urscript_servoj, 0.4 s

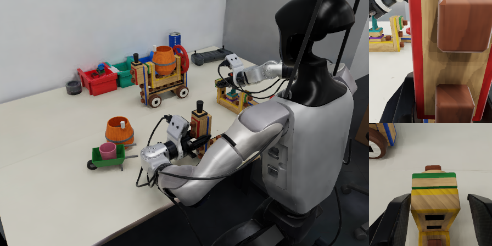R joints -64 -56 60 8 93 18 -37, 443 -168 85, 86 2 -51, 2 -100 0, 45. L joints -14 60 -29 11 -61 -28 -80, 212 116 105, 1 -100 2, -100 -1 -1, 31. Camera -325 574 625, 67 -49 -57, -59 -81 0
servoj([-1.1105, -0.9793, 1.0441, 0.1349, 1.6302, 0.3065, -0.6503]) # right
rq_move(117) # right
servoj([-0.2478, 1.0470, -0.5131, 0.1885, -1.0660, -0.4892, -1.3903]) # left
rq_move(158) # left

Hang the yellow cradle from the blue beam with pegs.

servoj([-1.0892, -0.9666, 0.9977, 0.1363, 1.6003, 0.3372, -0.6352]) # right
rq_move(114) # right
rq_move(255) # left
